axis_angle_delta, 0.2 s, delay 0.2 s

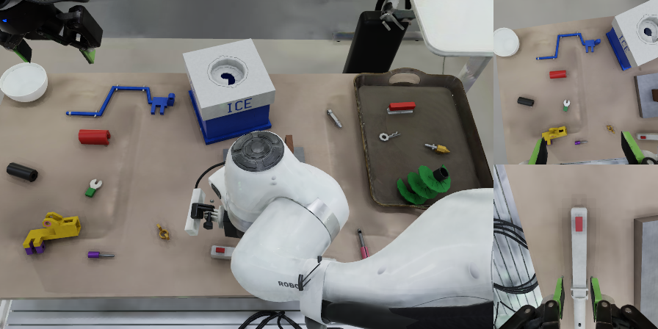R 264 -35 68, -2 -2 -100, 99 -10 -2, 33. L 444 261 398, 26 0 -96, 0 -100 0, 85. Camera -13 -7 858, 51 -2 -86, -1 -100 2

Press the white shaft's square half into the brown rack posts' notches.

right position: 0.2 0.0 -2.7; rotation: -0.23 -0.97 -0.12 0.4; gripper: 3.3
left position: 0.0 0.0 0.0; rotation: 0.36 0.88 0.30 0.1
